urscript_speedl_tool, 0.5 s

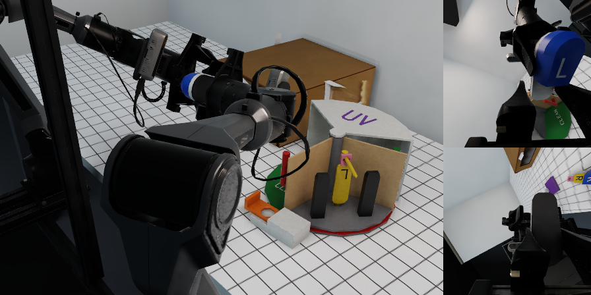R -26 330 711, -41 24 88, -28 88 -38, 46. L -10 341 744, 80 10 -59, -35 88 -32, 57. Camera 626, 0 53 85, 100 0 0

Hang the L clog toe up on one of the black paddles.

speedl(in_tool([0.001, -0.001, 0.002, 0.00, 0.00, -0.01]), a=5) # right
rq_move(254) # right
speedl(in_tool([-0.001, -0.001, -0.074, 0.00, -0.01, -0.01]), a=5) # left
rq_move(109) # left
